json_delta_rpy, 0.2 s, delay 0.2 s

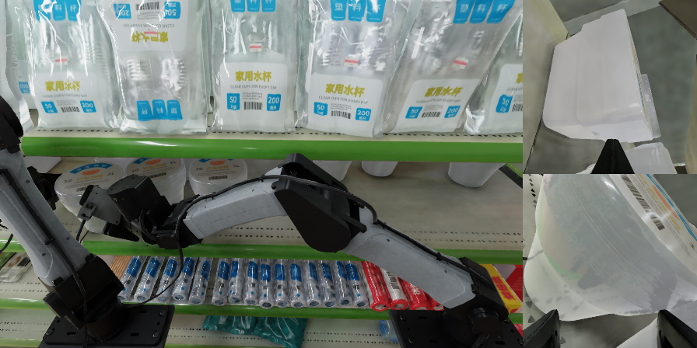R 224 368 85, 63 73 -28, 68 -33 65, 62. L 306 521 107, 91 -40 -13, 0 -30 95, 0. Camera -251 32 512, 82 2 -57, 2 -100 0

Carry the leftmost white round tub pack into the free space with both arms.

{"right": {"position": {"x": 0.9, "y": -1.3, "z": -1.9}, "rotation": {"roll": -0.4, "pitch": -0.1, "yaw": 0.0}, "grip": 0.64}, "left": {"position": {"x": -0.5, "y": -0.4, "z": 0.4}, "rotation": {"roll": 0.4, "pitch": -0.1, "yaw": 0.2}}}
